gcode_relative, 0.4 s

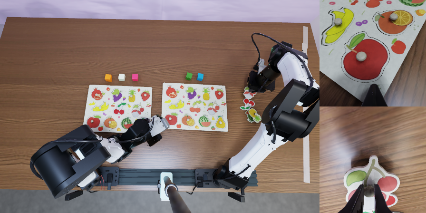R 372 -418 36, -6 1 -100, -28 -96 1, 11. L 204 -21 18, 42 -70 -58, -86 -51 0, 0. Camera 60 0 795, 29 -1 -96, 1 -100 1

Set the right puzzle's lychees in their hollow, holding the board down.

T1 G91 G1 X-34.0 Y76.1 Z5.8 A0.2 B-1.7 C0.1 S4.0
T2 G91 G1 X0.0 Y0.5 Z0.0 A0.3 B-0.1 C0.0 S0.0
